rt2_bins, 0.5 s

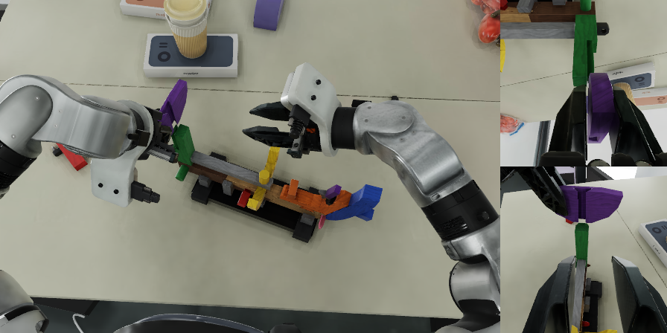R 334 16 216, 13 93 -33, 99 -14 0, 24. L 314 143 182, 45 -11 -89, 24 97 1, 12. Camera 62 -18 683, 41 6 -91, 14 -99 0

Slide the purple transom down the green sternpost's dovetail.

0 128 128 128 128 128 128 179 128 129 121 128 128 128 255
